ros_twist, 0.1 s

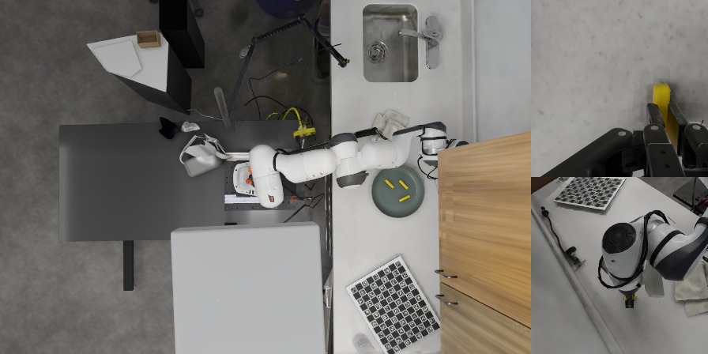R 801 98 20, 9 1 -100, 58 81 6, 11. Camera -26 -46 2010, 1 2 -100, 100 -1 1

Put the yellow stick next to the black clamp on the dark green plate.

twist: {linear: {x: 0.000, y: 0.000, z: 0.000}, angular: {x: 0.00, y: 0.00, z: 0.00}}
gripper: {position: 0.000}
